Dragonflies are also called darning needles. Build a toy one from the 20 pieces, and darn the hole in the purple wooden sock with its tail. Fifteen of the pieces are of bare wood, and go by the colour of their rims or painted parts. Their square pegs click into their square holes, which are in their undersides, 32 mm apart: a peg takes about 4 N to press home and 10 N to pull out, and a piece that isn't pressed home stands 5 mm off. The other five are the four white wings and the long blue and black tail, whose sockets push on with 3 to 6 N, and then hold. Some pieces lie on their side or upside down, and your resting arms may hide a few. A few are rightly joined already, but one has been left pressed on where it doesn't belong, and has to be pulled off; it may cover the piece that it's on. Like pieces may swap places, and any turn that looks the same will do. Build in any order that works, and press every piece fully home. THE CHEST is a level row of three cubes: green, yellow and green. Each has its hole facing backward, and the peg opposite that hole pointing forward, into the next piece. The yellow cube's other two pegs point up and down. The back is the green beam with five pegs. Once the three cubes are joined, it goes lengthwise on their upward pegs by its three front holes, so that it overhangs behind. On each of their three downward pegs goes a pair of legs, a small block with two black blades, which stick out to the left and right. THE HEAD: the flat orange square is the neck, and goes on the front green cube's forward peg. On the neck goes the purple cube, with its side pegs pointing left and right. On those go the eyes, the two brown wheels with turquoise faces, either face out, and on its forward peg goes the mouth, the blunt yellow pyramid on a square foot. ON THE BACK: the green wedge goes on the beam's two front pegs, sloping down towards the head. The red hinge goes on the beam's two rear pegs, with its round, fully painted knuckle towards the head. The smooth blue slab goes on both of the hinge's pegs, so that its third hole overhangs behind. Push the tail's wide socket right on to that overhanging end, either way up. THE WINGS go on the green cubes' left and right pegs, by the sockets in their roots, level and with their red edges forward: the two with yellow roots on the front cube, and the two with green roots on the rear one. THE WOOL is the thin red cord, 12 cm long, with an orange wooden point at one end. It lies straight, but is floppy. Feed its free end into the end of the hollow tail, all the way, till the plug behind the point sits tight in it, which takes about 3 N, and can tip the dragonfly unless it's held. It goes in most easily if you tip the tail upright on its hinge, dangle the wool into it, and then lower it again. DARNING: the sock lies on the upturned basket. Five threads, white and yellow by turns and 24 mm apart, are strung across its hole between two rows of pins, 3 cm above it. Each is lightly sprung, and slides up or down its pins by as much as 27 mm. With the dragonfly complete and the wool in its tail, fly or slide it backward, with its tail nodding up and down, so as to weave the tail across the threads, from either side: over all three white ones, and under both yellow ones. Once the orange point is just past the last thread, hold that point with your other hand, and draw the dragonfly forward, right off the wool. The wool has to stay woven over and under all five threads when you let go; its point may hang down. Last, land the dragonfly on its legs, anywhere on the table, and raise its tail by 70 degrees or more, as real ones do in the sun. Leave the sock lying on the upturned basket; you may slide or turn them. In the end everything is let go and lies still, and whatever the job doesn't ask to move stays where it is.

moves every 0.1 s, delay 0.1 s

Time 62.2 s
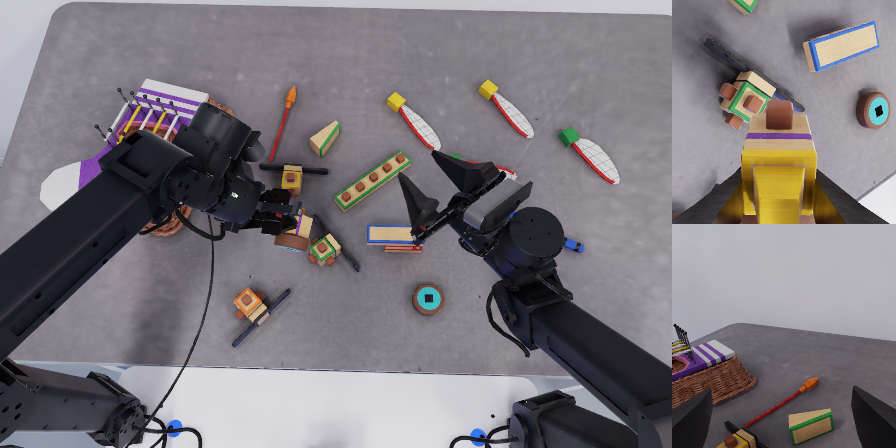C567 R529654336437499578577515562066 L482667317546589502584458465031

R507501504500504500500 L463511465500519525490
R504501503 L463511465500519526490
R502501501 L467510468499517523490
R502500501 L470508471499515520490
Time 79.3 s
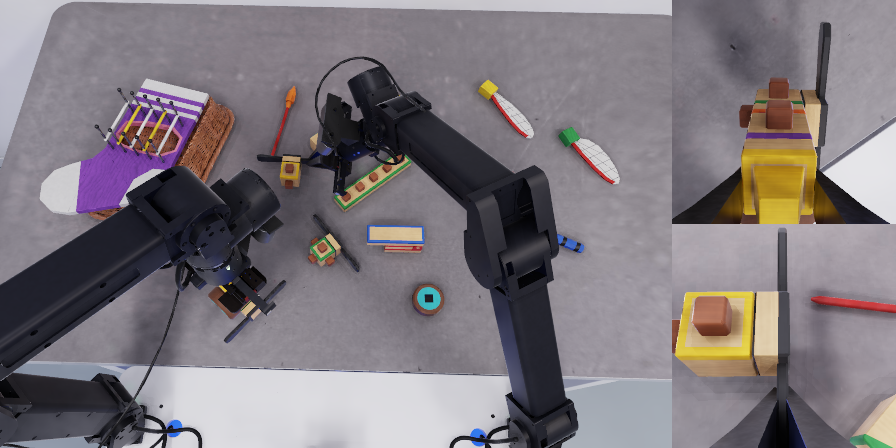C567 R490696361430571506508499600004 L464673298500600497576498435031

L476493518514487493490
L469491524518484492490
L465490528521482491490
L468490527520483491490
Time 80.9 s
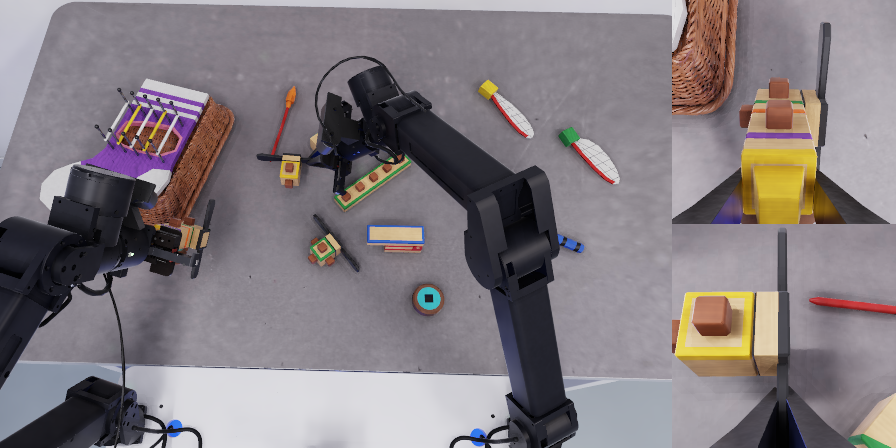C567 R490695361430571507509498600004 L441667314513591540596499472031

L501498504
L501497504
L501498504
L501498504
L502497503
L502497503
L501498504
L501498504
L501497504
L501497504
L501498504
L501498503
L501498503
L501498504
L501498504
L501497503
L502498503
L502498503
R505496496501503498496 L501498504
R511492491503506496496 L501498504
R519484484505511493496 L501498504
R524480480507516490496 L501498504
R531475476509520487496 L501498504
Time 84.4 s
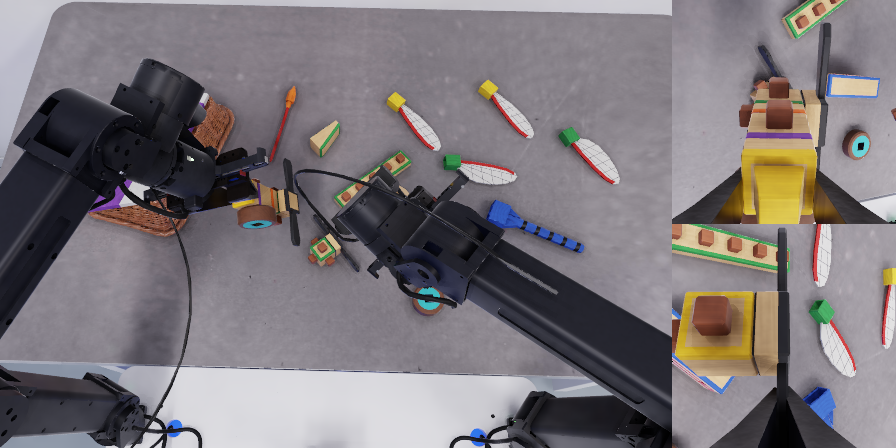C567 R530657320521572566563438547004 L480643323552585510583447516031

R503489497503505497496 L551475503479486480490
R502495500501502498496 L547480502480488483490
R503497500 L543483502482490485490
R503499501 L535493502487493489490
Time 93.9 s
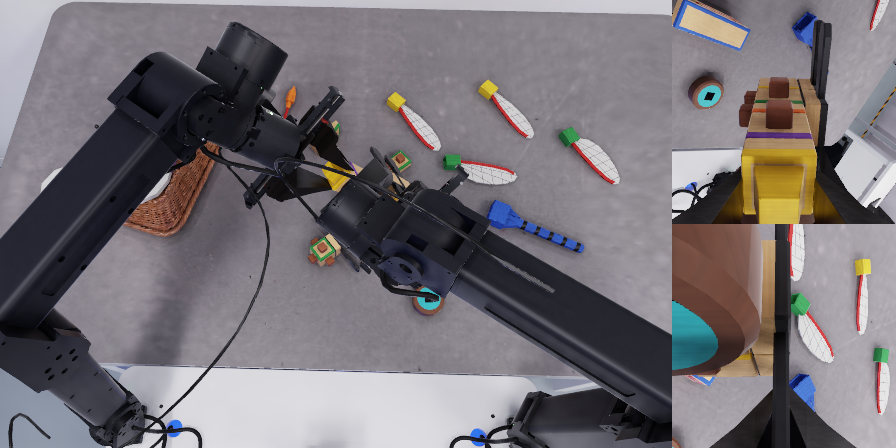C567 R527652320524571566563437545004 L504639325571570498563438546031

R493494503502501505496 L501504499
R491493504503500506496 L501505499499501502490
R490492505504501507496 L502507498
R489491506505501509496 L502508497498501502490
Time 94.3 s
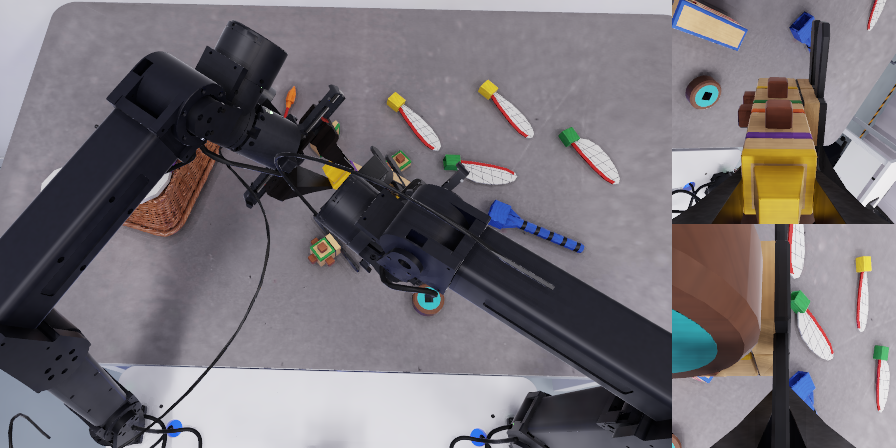C567 R528652320524572565563437545004 L504638325571570498563438546031

R487490506506501510496 L502509497498501502490
R485489507507500511496 L503510497498501502490
R483488508507500512496 L503511497498501503490
R481486508508500513496 L503511497497501503490
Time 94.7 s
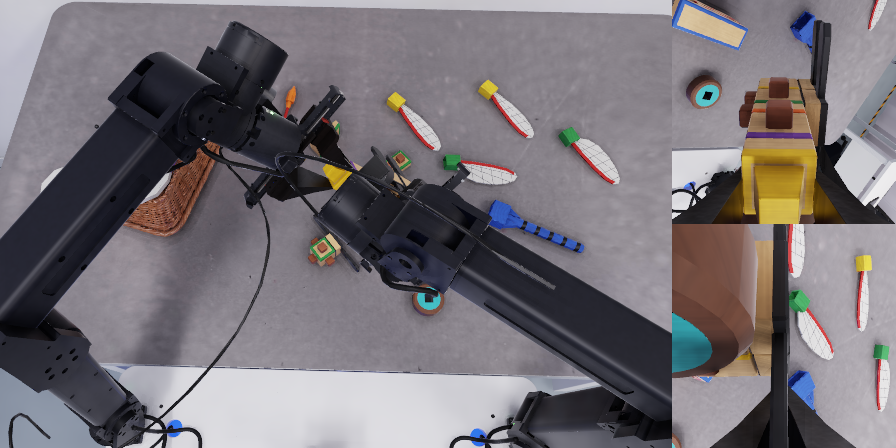C567 R528652320524572565564438545004 L504639325571570498563438546031

R479484509509500514496 L503512497497502503490
R478483510509500515496 L504514496497502503490
R500500500500500500496 L500500500500500500490
hold
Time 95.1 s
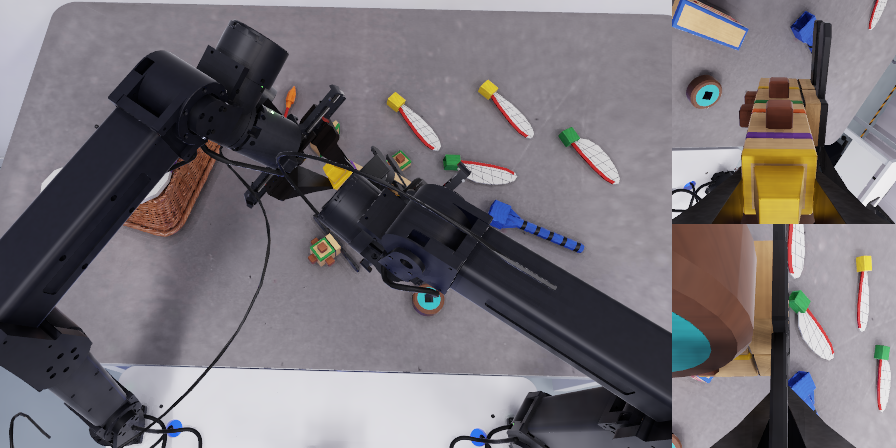C567 R528652320524572565564438546004 L504638325571570498563438547031

R499498500
R498498501
R496497501502500502496 L501503500
R494496502503499502496 L501504499
R492495503504500503496 L501505499499500501490
R490493504505500505496 L501506500
R488492505505500507496 L502507500499501502490
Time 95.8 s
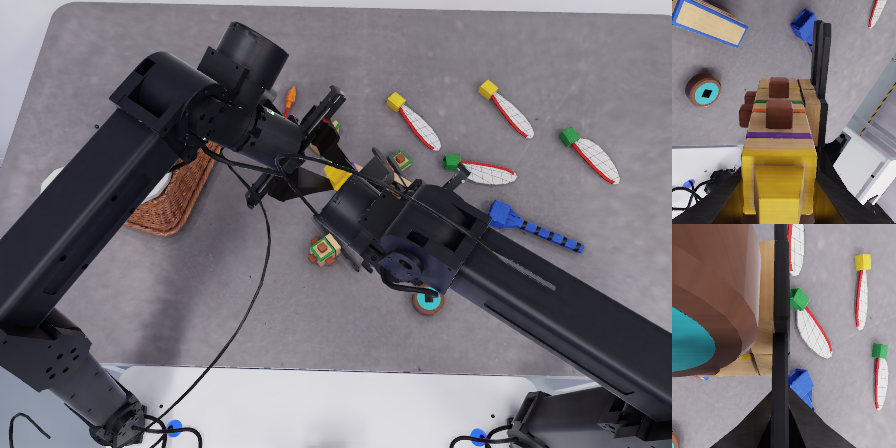C567 R528652320525572565563437546004 L504639325571570497563438547031

R487491506506500508496 L502508499
R485490506506500509496 L503509499
R483488507507500510496 L503510499498501502490
R482487508508500512496 L503511499498501503490
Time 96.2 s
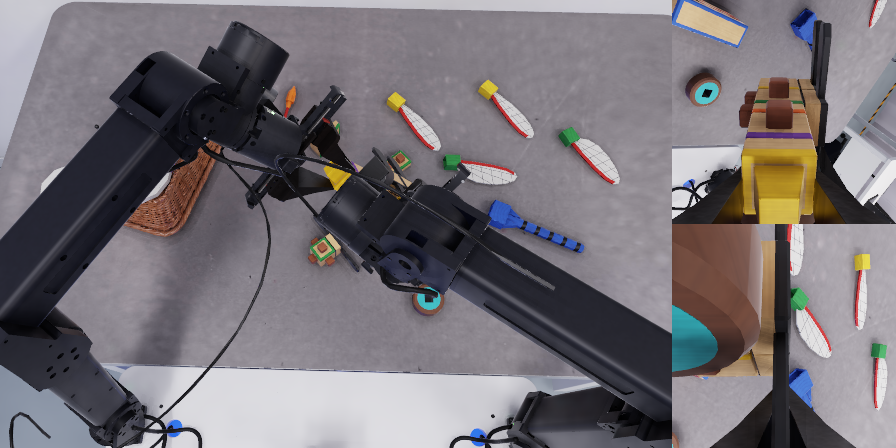C567 R528652320525572565563437546004 L505639325571570497563438547031

R480486508508500513496 L504512498498501503490
R478484509509500514496 L504514498498501503490
R476483509510500515496 L504515498497501503490
R500500500500500500496 L500500500500500500490
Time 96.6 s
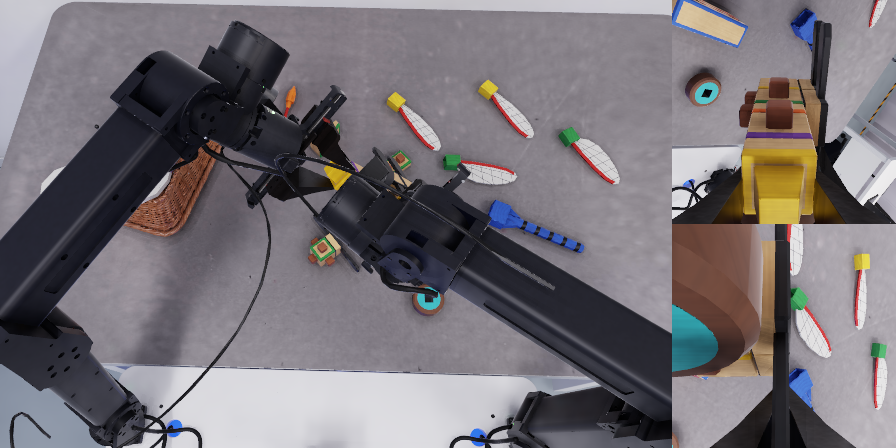C567 R528652320525572565563437546004 L505639325571570497563438547031

hold
R498498500
R498498501
R498499501
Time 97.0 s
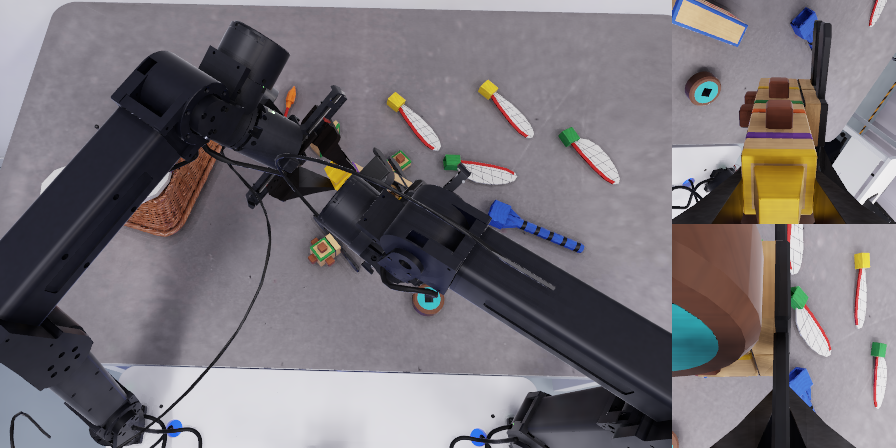C567 R528652320525572565562437546004 L505639325572570497563438547031

R498499501 L500502500500500501515
R497498501 L500502500500500501515
R499498501 L499502500500500501511
R505498502 L495500502
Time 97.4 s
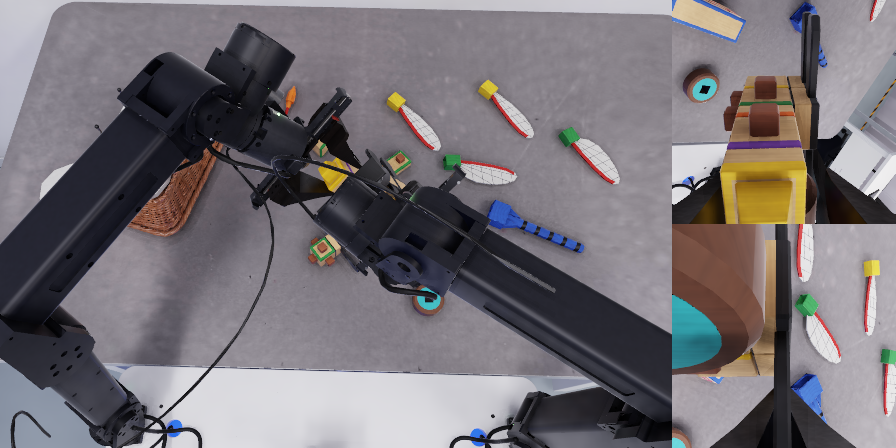C567 R526652319521573565564439547004 L506639324572569495563438546044

R506499502501501497496 L494501502
R506499502501501497496 L494501502
R506499502501501497496 L494500502
R506499502501501497496 L491497502
R506499502501501497496 L487493502
R507499501501501497496 L482489501
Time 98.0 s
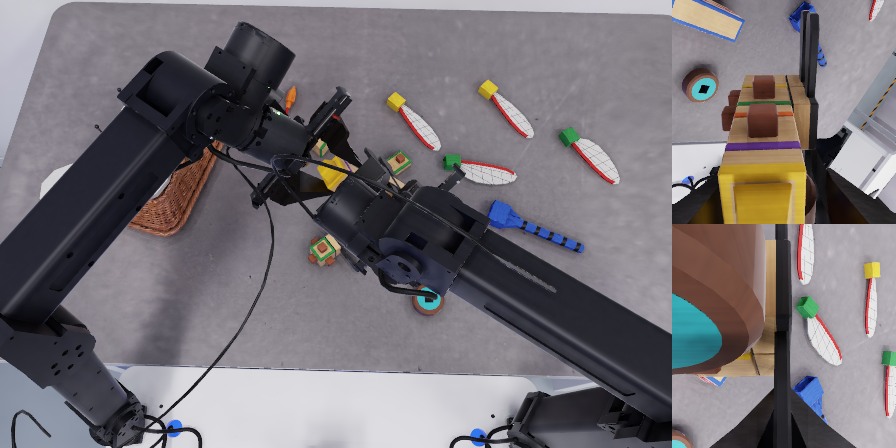C567 R526651320521573565564439547004 L506638324572569495563437546045

R506500501501501497496 L480487500
R505500500 L480489500
R505500500 L482491500
R505500500 L487498501498501501500
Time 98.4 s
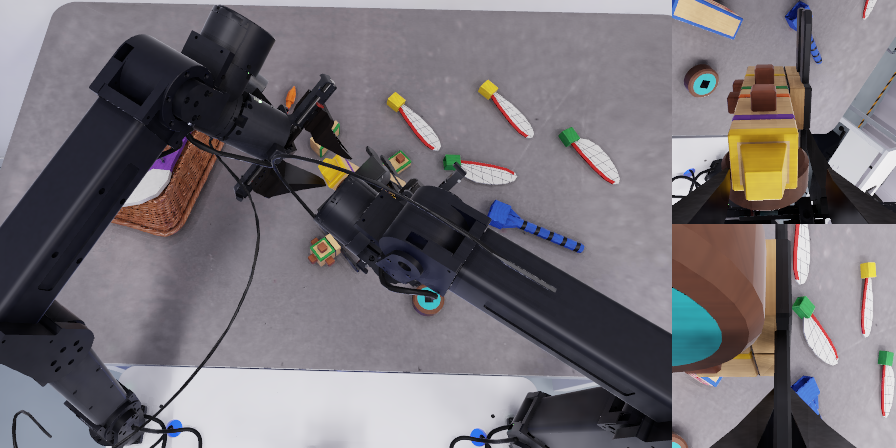C567 R526651320522572565563438547004 L501632325573568496562436545045

R504499500 L492505502495502500500
R504499500 L496511504491505499500
R504499500 L497512505490508497500
R504499500 L496511503490508497500
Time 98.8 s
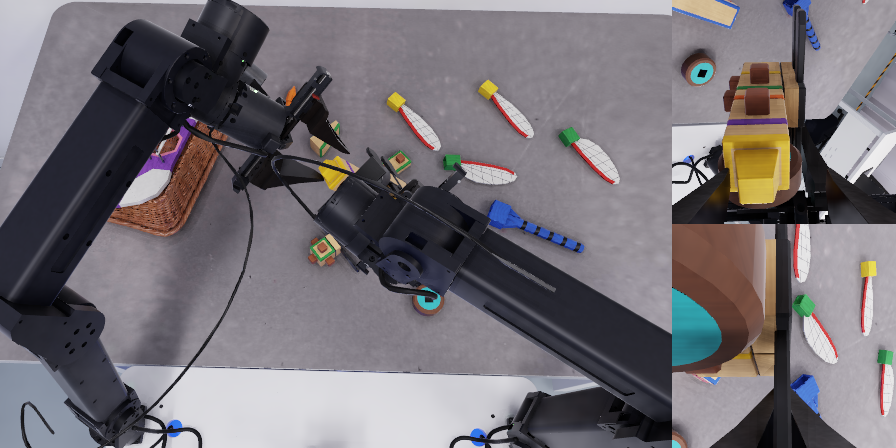C567 R527652320523572565563438547004 L502634327576563485562437546045

R502498501 L495510502492506498500
R501497501 L494509503496504501500
R500497502 L493508503498502502500
R499497502 L493507503499500503500
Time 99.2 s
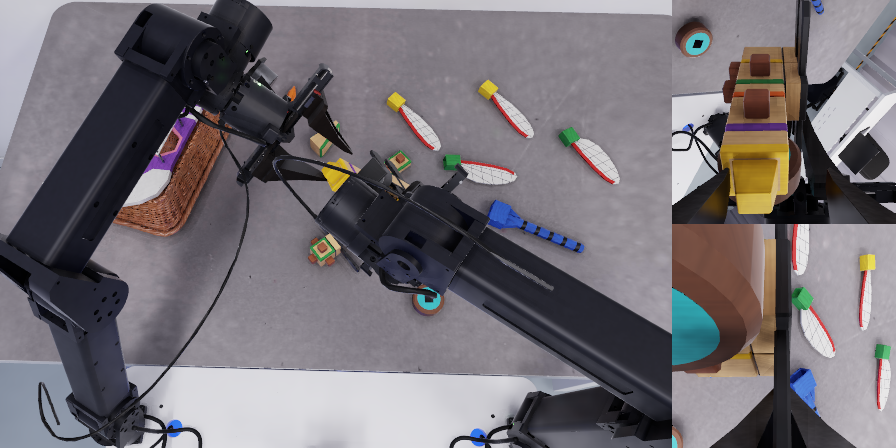C567 R528652319524573564562437547004 L503635327578557474562437547045

R499497501 L492507503500499504500
R498497502 L492507503500499505500
R498497502 L492507503500499505500
R498496501 L492507503500498504500
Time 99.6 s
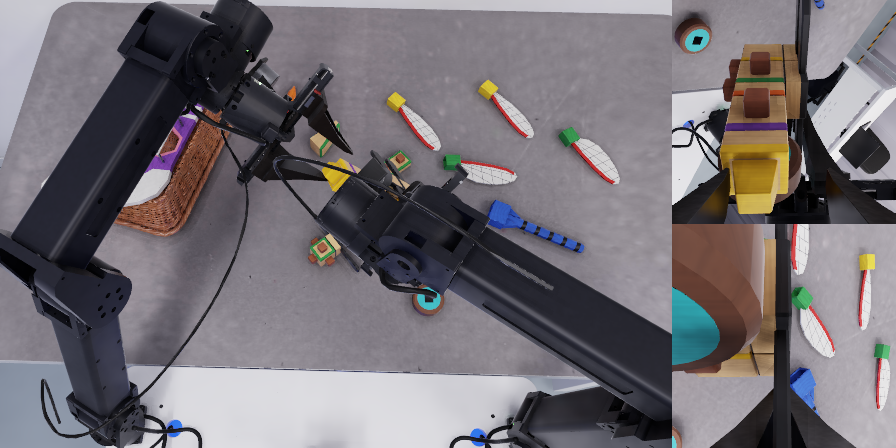C567 R528652319524573564562437547004 L503636327578557473562437547045

R498497501 L492507503500498504500
R498496502502501502496 L492506503501498505500
R498496502503501502496 L492505503501498505500
R498496502503501502496 L492505503501498505500
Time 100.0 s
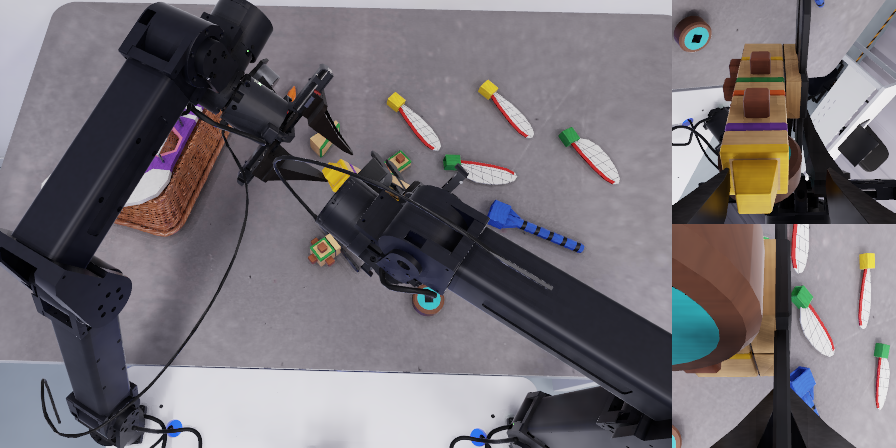C567 R528652320525573564562437547004 L503636327578557473562437547045

R498496502502501502496 L493505502500499504500
R498497501 L493506502500499504500
R499497501 L493507502500498505500
R499497501 L492507502500498505500
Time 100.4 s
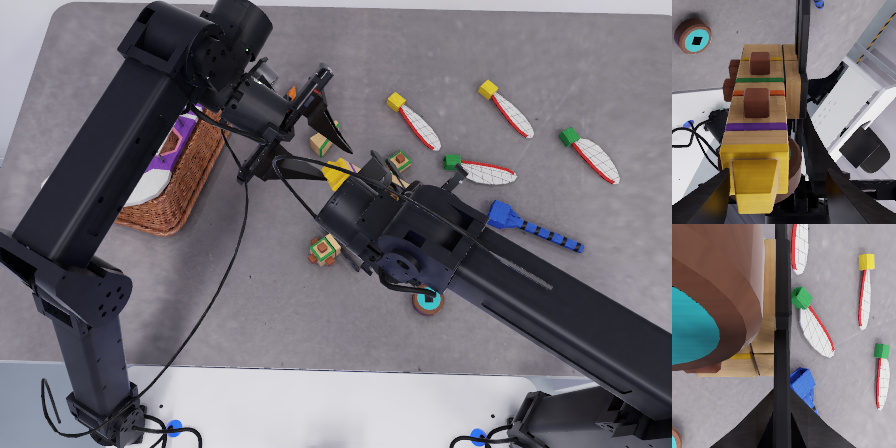C567 R528652320525573564562437547004 L503636327578557473562437547045

R498497501 L492506502500498505500
R498496502502500502496 L493505502500498504500
R498497501502500502496 L493506502500498504500
R498497501502501502496 L493506502500498504500
R498496502502501502496 L492505503501498505500
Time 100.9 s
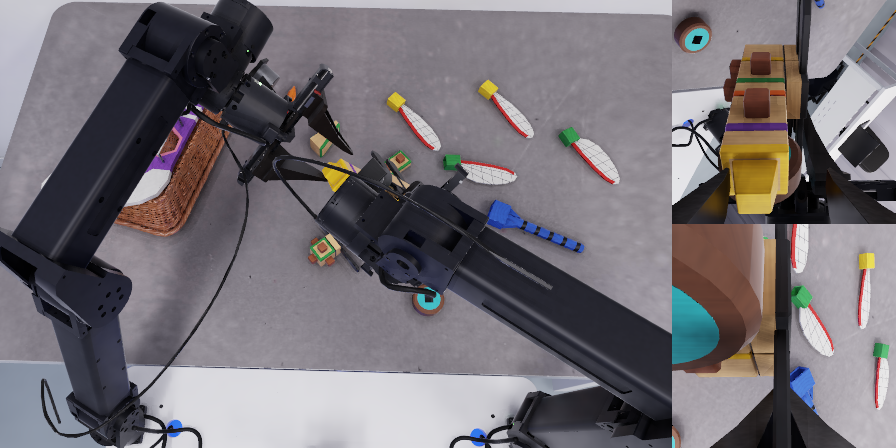C567 R528652319525573564561437548004 L503636327578556473562437547045

R498496502503501503496 L492505503501498505500
R498496501503501502496 L492505502500499504500
R498496501502501502496 L493505502500499504500
R499496501 L492506502500498505500
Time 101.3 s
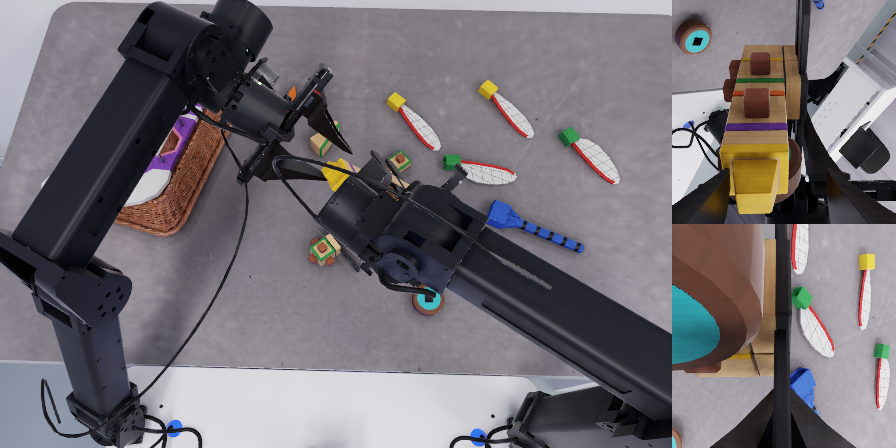C567 R528652320525572564562437547004 L503636327578557473562437547045

R499496501 L492506502500498505500
R499497501 L493506502500498505500
R499497501 L493506502500498504500
R499497501 L493506502500498504500
R498497502502500502496 L493506502500498504500
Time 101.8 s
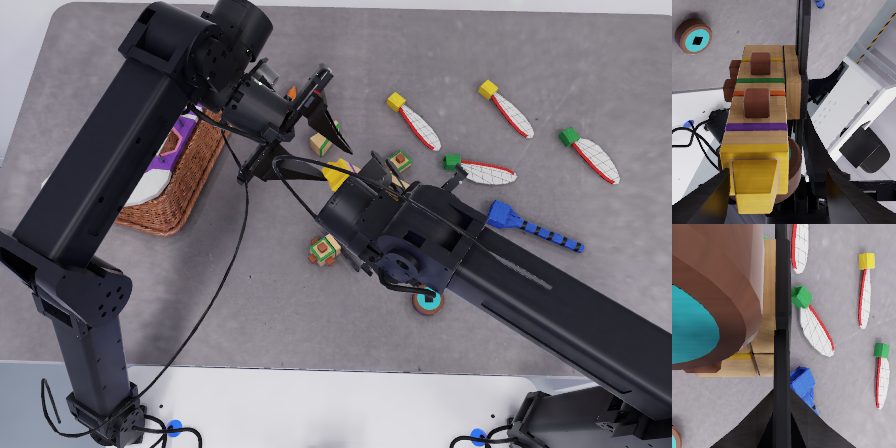C567 R528652319525573564562437547004 L503636327578557473562437547045

R498496502503500502496 L492505502500498505500
R498496502502500502496 L492505503500498505500
R498496502 L492505502500498505500
R499497501 L493507502500499504500
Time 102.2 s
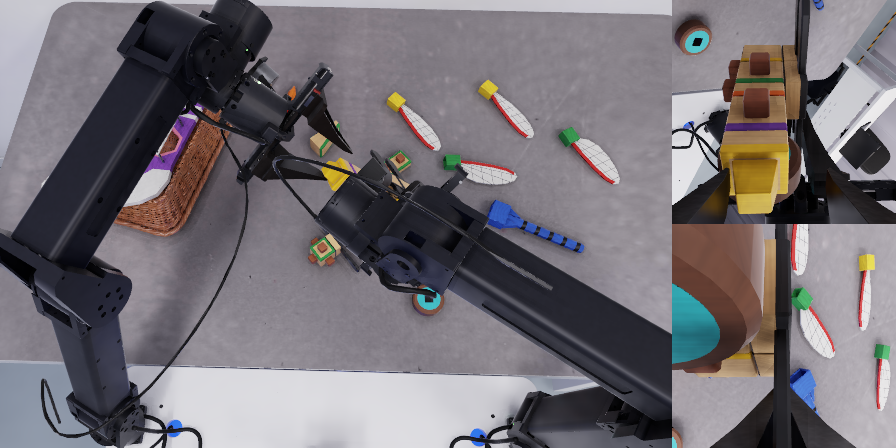C567 R528652320524572565562437547004 L503636327578557474562437546045

R499497501 L493507502500498504500
R499497501 L493506502500498504500
R498496501 L492505503500498505500
R498496502502501502496 L492505503500498505500
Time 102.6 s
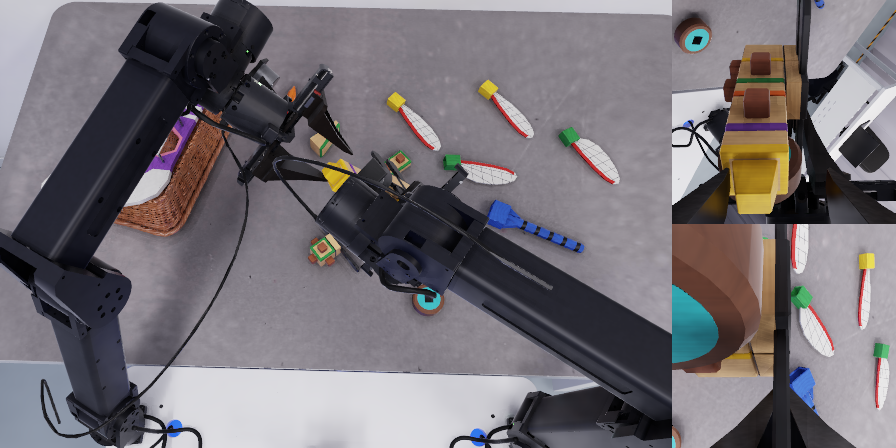C567 R528652320524572564562437547004 L503636327578557473562437547045

R499497501 L493506502500498505500
R499498501 L493507502500499505500
R499498501 L493507502500499505500
R499498501 L493507502500499504500
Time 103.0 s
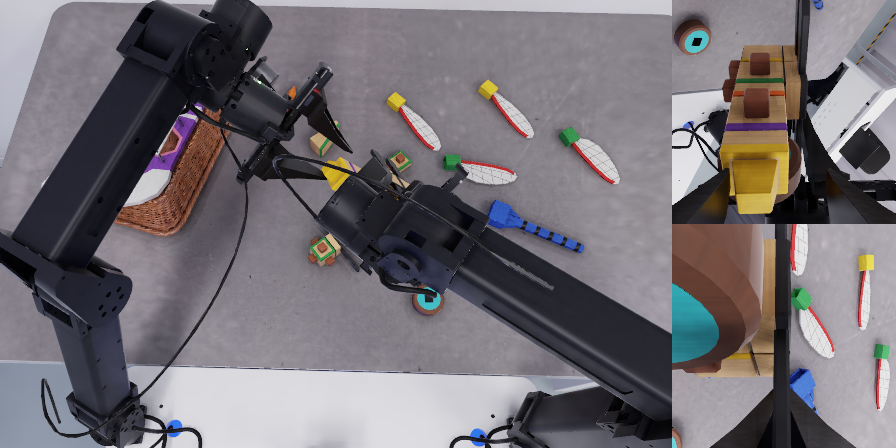C567 R528652320524572565562437547004 L503635327578557474562437546045

R499498501 L493508502500498504500
R499498501 L493507502500498505500
R498498501 L493506503500498505500
R498498501 L493506502500498504500
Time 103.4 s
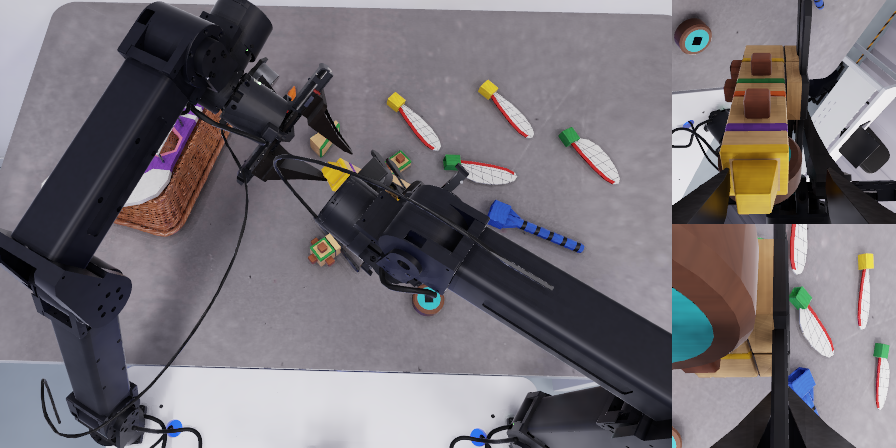C567 R528652320525572565563437546004 L503636327578557474562437546045

L493507502499498505500
R499499501 L493507502500498505500
R499499501 L493507502500499505500
L493507502499499504500
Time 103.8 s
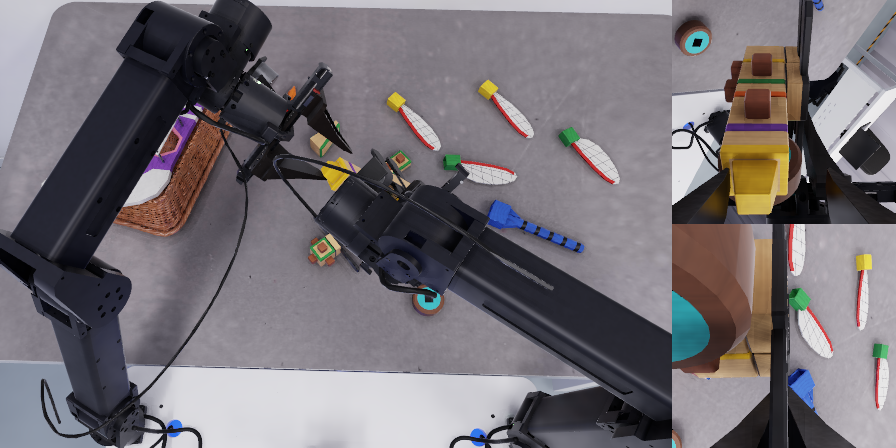C567 R528652320525572565563437546004 L503636328578557474562437546045

L493507502499499504500
L493507501500499504500
L493507501500498505500
L493507502500498505500
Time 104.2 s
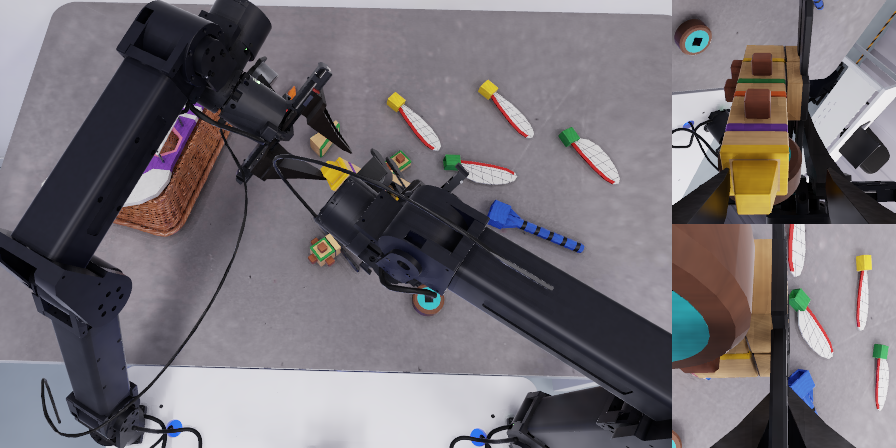C567 R528652320525572565563437546004 L503636327578557473562437547045

L494506502500499505500
L494506501500499504500
L494507501499499504500
L494507501500499504500
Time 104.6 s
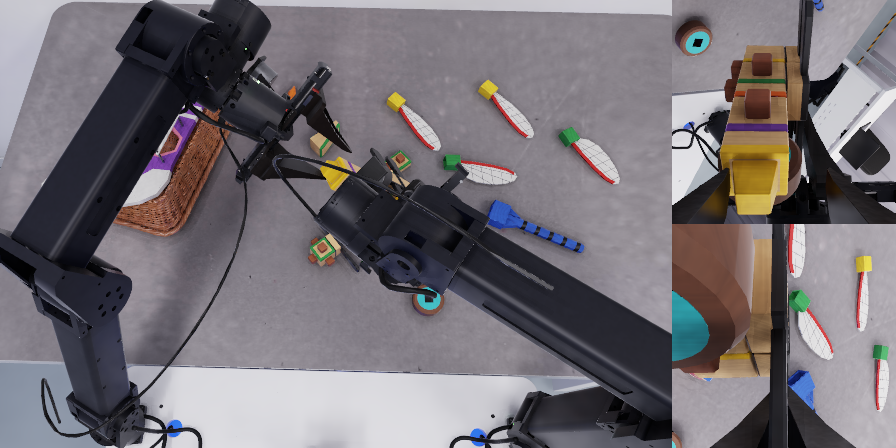C567 R528652320524572565563437546004 L502636328578557474562437547045

L494507501500499505500
L494507502500499505500
L494510501500499504500
L495514500499499504500
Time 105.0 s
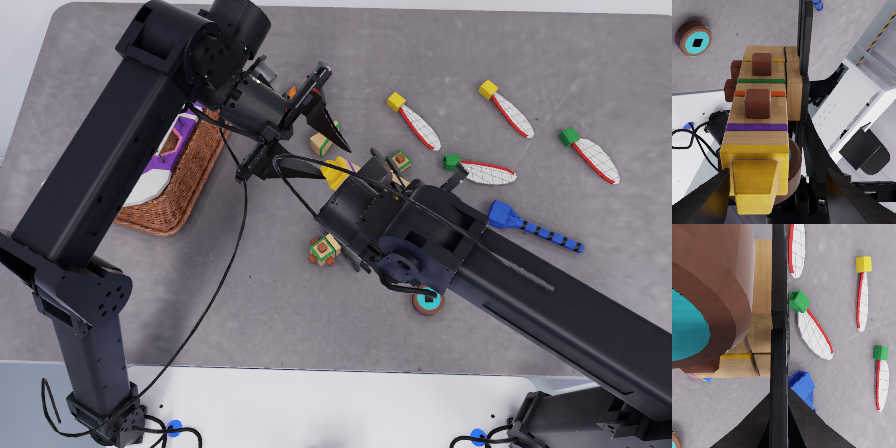C567 R528652320524572565563437546004 L503636327578557473562437547045

L497519501500499504500
R498499501 L498522500500499505500
R497498501 L501521500500499505500
R495498502502500503496 L503518499500499505500
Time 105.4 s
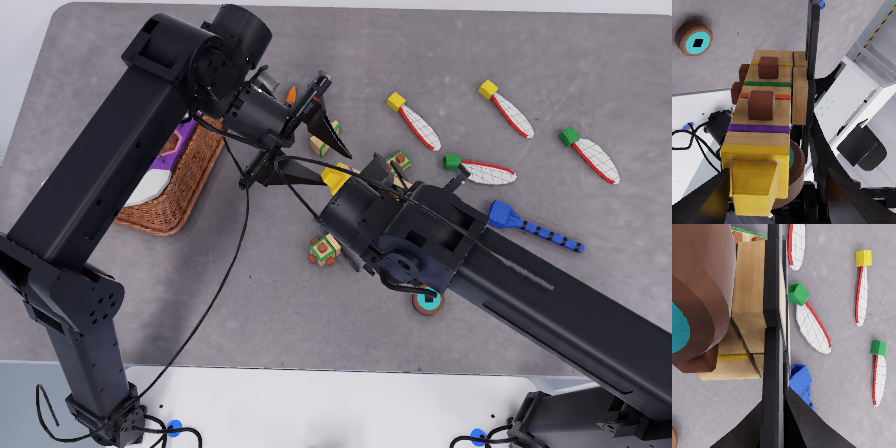C567 R529652319526572564561436547005 L503639327579555473561436547045

R494498503502500503496 L506516498501499505500
R493497503503500504496 L507516496500500505500
R491496503503500505495 L508515496500500505500
R489496504503500506495 L508514495499500504500
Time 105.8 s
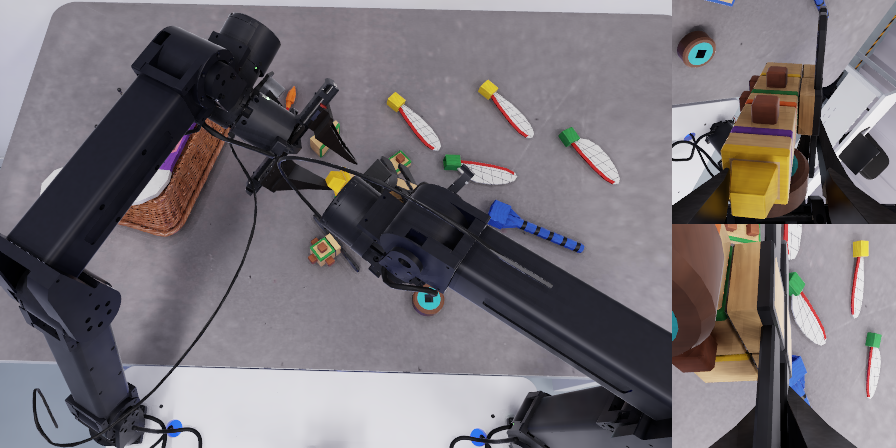C567 R531653319530572563559435547005 L505643327578558475562437547045

R487496504503499507495 L506511495499501503500
R485496505504499508495 L507509494
R484496505504499509495 L509510493
R484496504504499509495 L511510493
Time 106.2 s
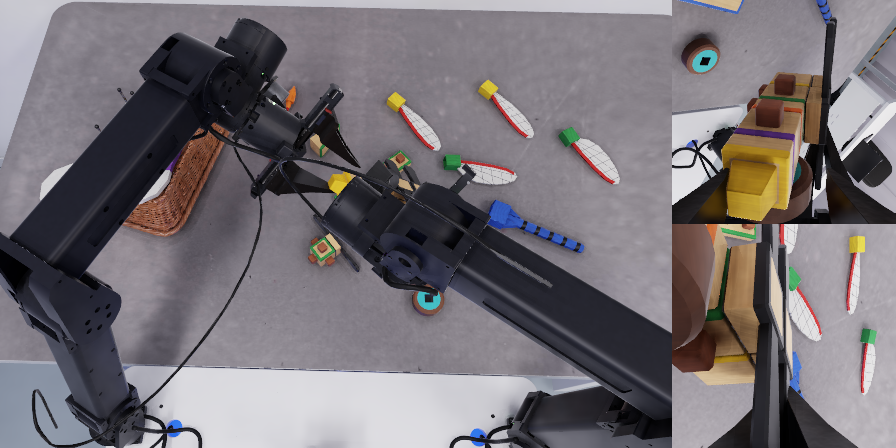C567 R532652319531571563558433547006 L506645328577560477563438548045

R483496504503499509494 L510507492
R482497504503499510494 L508505492
R481498504503499510494 L507504492
R480498504503499510494 L507504492498502500471
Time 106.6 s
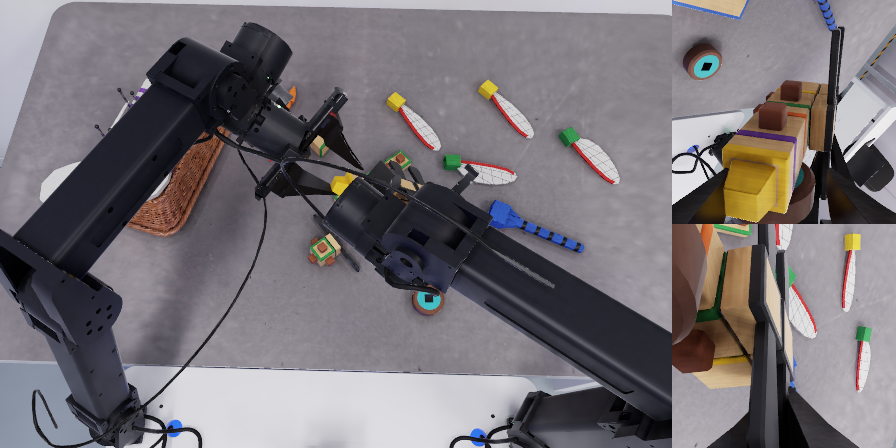C567 R533652319532571563557433547006 L507646328577560477563438548045

R481497504503499510494 L507504492498502500471
R479499503502499511494 L507502492499503500482
R477499503502498512494 L508500492499503499489
R477499503502498512494 L508501492499503499489
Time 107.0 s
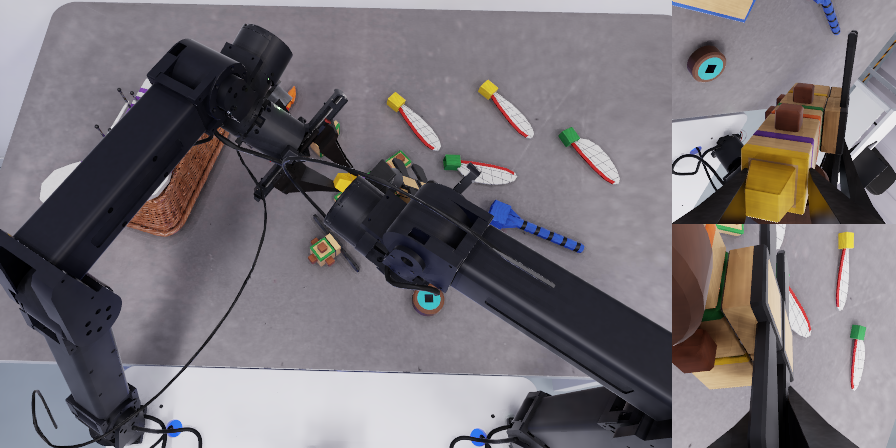C567 R534651319533570564557432546006 L506647328576561477563439548027

R478500503502498512494 L508501492498503499489
R477500503502498512494 L508501492498503499490
R477500503502498511494 L508501492498503499490
R477501502501498511494 L508502491498503499490
R478501502501498511494 L508502491498503499490
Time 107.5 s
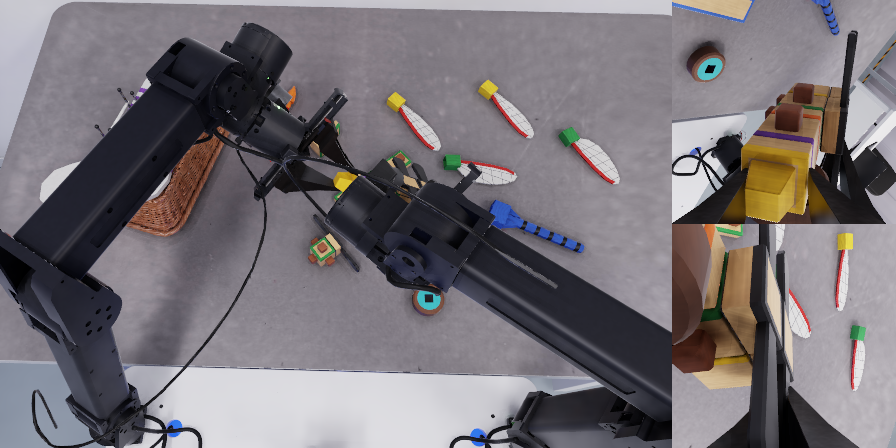C567 R534651319533570564557432545006 L506647328576561477563439548027

R478501502501498511494 L508502492498503499490
R477500502502498511494 L508502492498503499490
R477500502502498511494 L508502492498503499490
R478500503502498511494 L508502492498503499490
R478500503502498511494 L508501492498503499519
R477500502502498511494 L508502492498503499519
R478500503502498511494 L508502491498503499513
R480499504502499510494 L507504490497503500500
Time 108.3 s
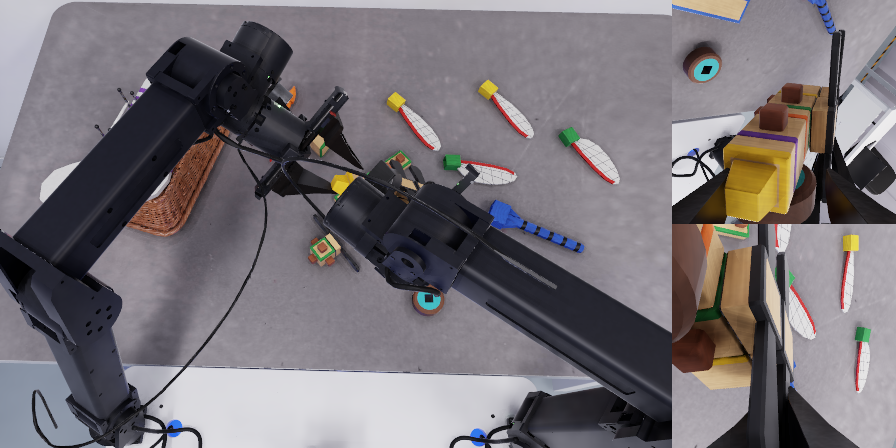C567 R533652319531571563558433546006 L507646328576561478563438547045

R481499504503499510494 L507504490497503500500
R481499504503499510494 L507503490497503500500
R481499504503499510494 L507503490497503500500
R481499504503499510494 L500498492497503500500
R481499504503499510494 L494494494497503500500
R481499504502499509494 L486489496497502499500
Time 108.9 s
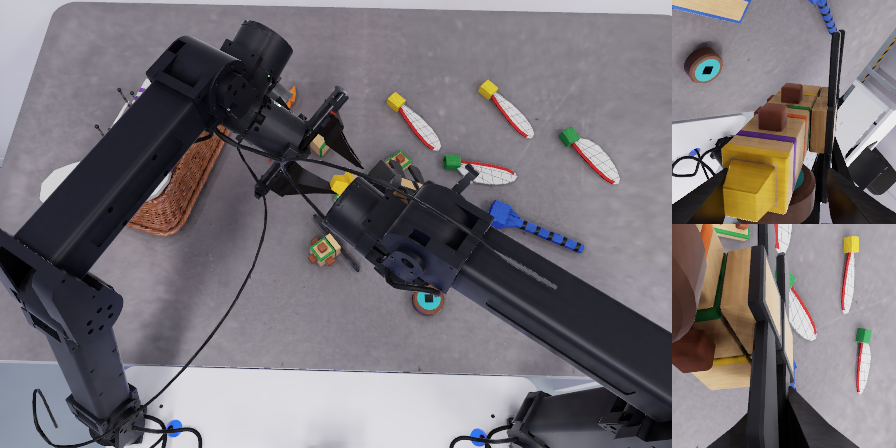C567 R532652319530571564559433546006 L506645328576561478564438546045

R485500503501499508494 L482485498496502499500
R490501501500500505494 L481485499497502499500
R495503499 L480488498497502500500
R501504498 L486495497497501502500
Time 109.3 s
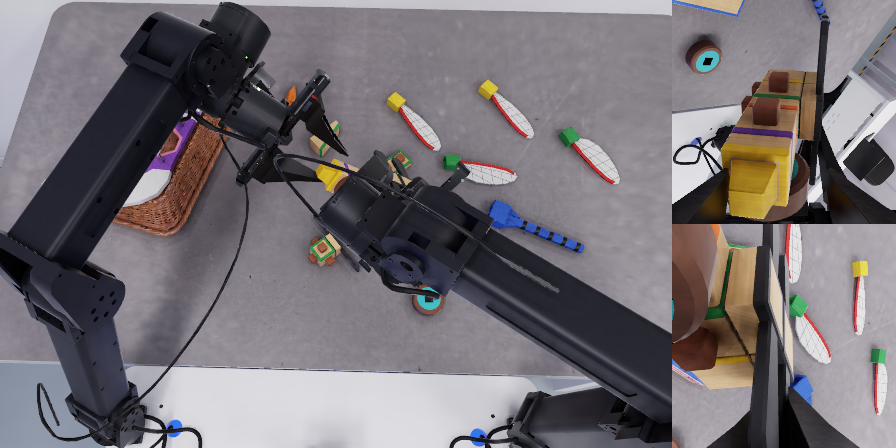C567 R526650321521571567565438544005 L500639329577558475563437546045

R505505498498500497494 L490500497497500503500
R507506497497500495500 L493503497498499503500
R508506496497500494500 L493503497498499503500
R508506496497500494500 L493502498498499503500
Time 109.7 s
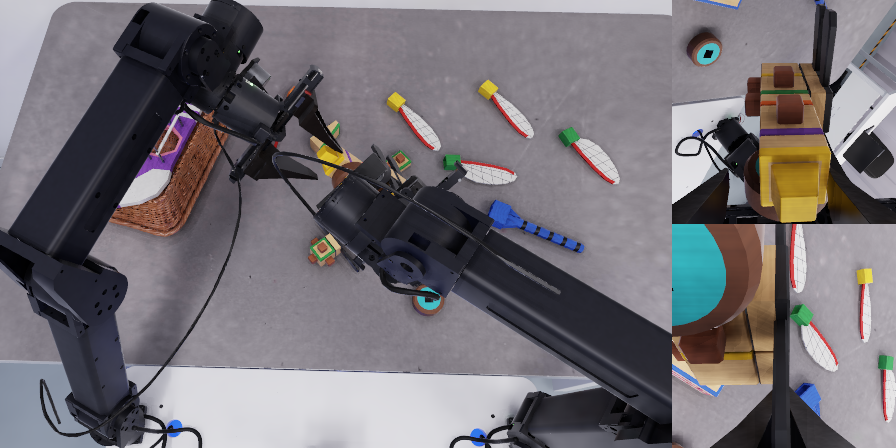C567 R525650321520571568566439544004 L500639329577558474563437546045

R509505497497500494496 L493501498499499503500
R509506497497500494496 L493502498499499503500
R509506497497500494496 L493502498498499503500
R509506497497500494496 L493502498499499503500
R510506497497500494496 L493502498498499503500
R510506497497500494496 L493502498499499503500
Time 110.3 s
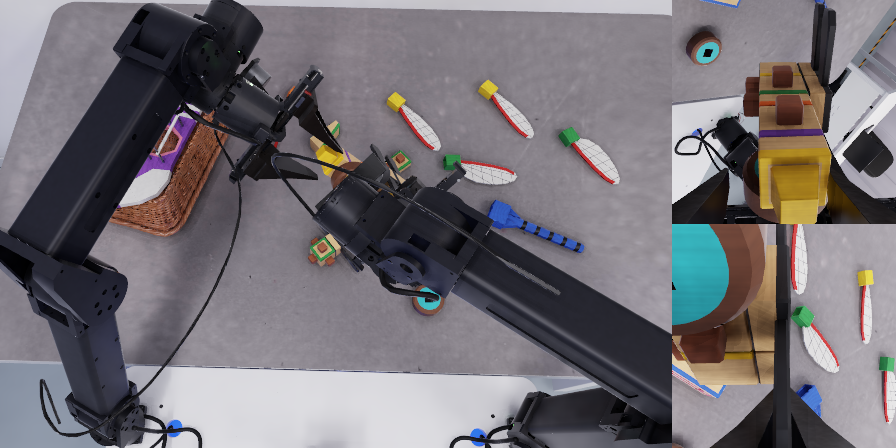C567 R525650321520571568566439544004 L500639329577558474563437546045

R509504497497500495496 L493502498499499503500
R508503497497500495496 L493502499499499503500
R508504497497500495496 L493501499499499503500
R507504497497500495496 L493502499499499503500
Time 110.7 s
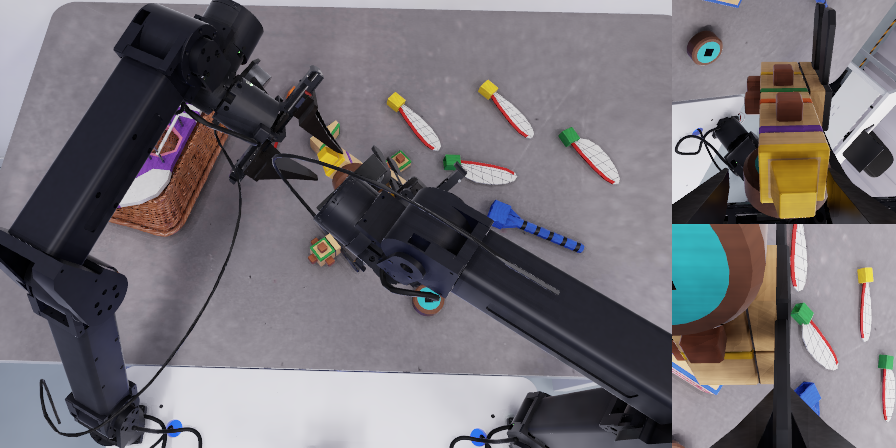C567 R525650321521571567565439545004 L500638329577558474563437546045

R507504497497500495496 L493503498498499503500
R507504497498500495496 L492503498498499503500
R507504498498500495496 L493503498499499503500
R507504498498500495496 L493502499499499503500
